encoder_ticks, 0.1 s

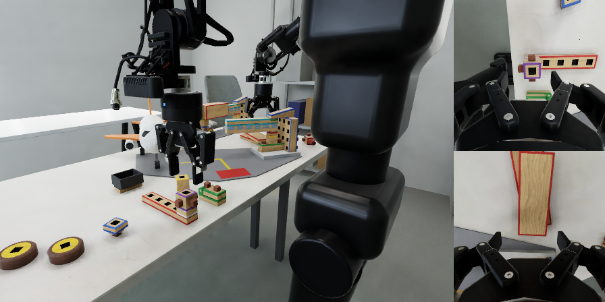R joints 89 -24 -39 51 7 36 -41, 434 -309 97, 4 -3 -100, -50 -87 1, 87. L joints -112 29 74 -117 -75 10 5, 227 287 102, 0 0 -100, 100 0 0, 67. Camera -131 587 296, 62 -73 -29, -77 -64 0
3055,1770,1609,2623,2124,2462,1582,87,769,2381,2895,717,1198,2163,2105,67

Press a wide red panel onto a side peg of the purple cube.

3027,1786,1610,2570,2141,2486,1579,88,769,2381,2895,717,1198,2163,2105,69
